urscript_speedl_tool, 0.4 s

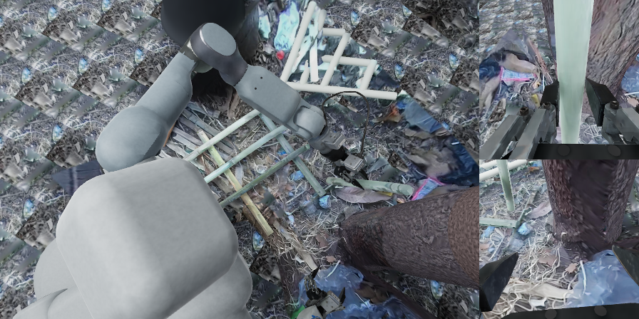R 298 1131 -116, 54 56 63, 75 3 -66, 101. L 399 1041 175, 69 47 -54, -65 7 -76, 28. Camera 1352, 0 97 24, 100 0 0

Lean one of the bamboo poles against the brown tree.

speedl(in_tool([0.000, 0.000, 0.000, 0.00, 0.00, 0.00]), a=5) # right
rq_move(0) # right
speedl(in_tool([-0.035, 0.006, 0.044, -0.03, 0.06, 0.05]), a=5) # left
rq_move(255) # left
